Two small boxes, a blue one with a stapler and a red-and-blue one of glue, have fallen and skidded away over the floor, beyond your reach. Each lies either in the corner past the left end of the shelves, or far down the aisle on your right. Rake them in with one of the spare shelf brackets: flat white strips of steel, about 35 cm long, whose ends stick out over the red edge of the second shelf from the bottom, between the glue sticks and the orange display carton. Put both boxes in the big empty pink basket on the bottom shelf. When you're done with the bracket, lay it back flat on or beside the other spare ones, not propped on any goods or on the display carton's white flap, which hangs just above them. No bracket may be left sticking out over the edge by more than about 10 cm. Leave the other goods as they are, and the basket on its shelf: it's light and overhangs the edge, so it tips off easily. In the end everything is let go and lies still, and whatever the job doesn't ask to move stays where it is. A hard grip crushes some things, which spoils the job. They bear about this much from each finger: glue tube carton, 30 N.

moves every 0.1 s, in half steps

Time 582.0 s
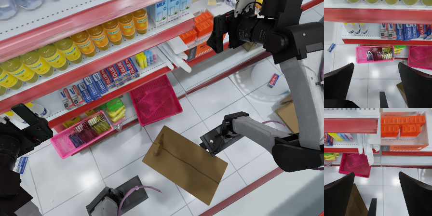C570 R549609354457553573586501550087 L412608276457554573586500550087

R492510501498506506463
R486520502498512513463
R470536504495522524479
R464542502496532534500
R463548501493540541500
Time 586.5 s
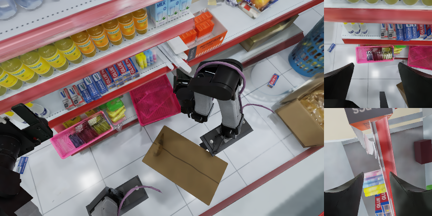C570 R522671357501516599484597484050 L412608276457554573586500550087

hold
hold
R511498508500504500500
R525498517500510500500
R534496521501514498500
R534494521502514501500
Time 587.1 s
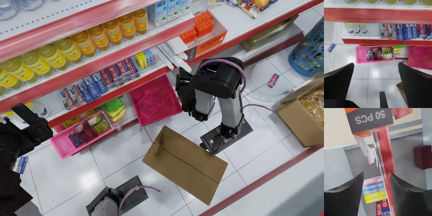C570 R526671360508516598483597485050 L412608276457554573586500550087

R531492519502512501500
R525492517502508501500
R518492513502506501500
R512490511502504501500
R506490509502502501500
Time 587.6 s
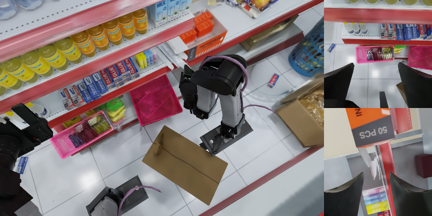C570 R532671363515516598483598486050 L412608276457554573586500550087

R507490510503504502500
R507490510
R507490510502504501500
R503494507
R498492503
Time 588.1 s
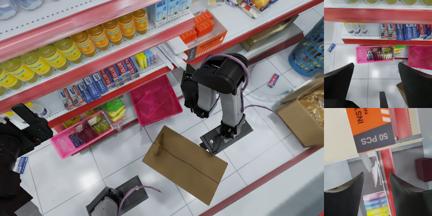C570 R534671365518517597483598487050 L412608276457554573586500550087

R495488504
R495488504
R493490503
R493490503
R493490503
R493494503
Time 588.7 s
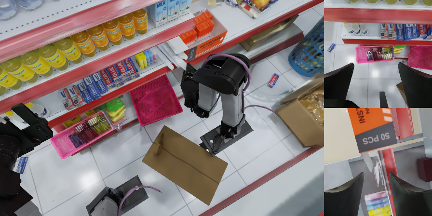C570 R534670365518516597482597487050 L412608276457554573586500550087

R496496502
R496498502
R496498502
R496498502
R496498502
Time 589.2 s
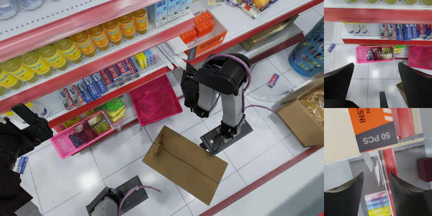C570 R534670365518516597482598487050 L412608276457554573586500550087

R497498500
hold
R497498500502498501460
R497498500502498501460
R498504499498498499468
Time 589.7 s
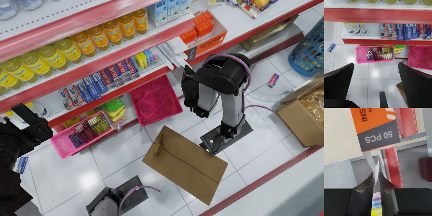C570 R534669365518515597481598489009 L412608276457554573586500550087

R500508500498498499489
R500506500498500499493
R500506500498500499493
R500506500498500499493
R500496500
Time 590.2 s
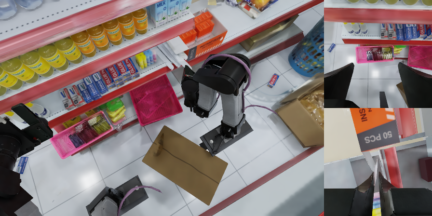C570 R533669365518515597481598488007 L412608276457554573586500550087

R500486500
R498482499
R498484499
R500490500
R500488500
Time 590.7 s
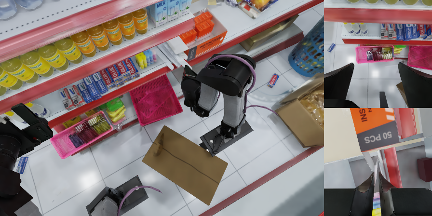C570 R534669365518516597483598487007 L412608276457554573586500550087

R500488500
R500488500
R500492500
R500496500
hold
